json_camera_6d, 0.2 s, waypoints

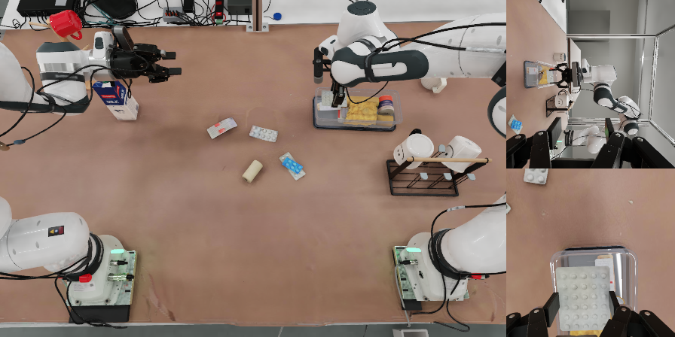R 287 -252 1073, 4 42 91, 8 -91 41, 67. L -221 -299 863, 100 -3 -1, -2 -36 -93, 61. Camera 1038, -2 -36 -93
{"right": {"position": [0.287, -0.252, 1.073], "rotation": [-0.996, -0.052, 0.071, 0.077, -0.908, 0.412], "gripper": 0.067}, "left": {"position": [-0.221, -0.299, 0.863], "rotation": [-0.020, -0.933, 0.359, -0.018, -0.359, -0.933], "gripper": 0.061}}

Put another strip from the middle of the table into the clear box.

{"right": {"position": [0.300, -0.247, 1.091], "rotation": [-0.998, -0.047, 0.041, 0.060, -0.899, 0.434], "gripper": 0.026}, "left": {"position": [-0.221, -0.299, 0.863], "rotation": [-0.019, -0.933, 0.359, -0.017, -0.359, -0.933], "gripper": 0.060}}
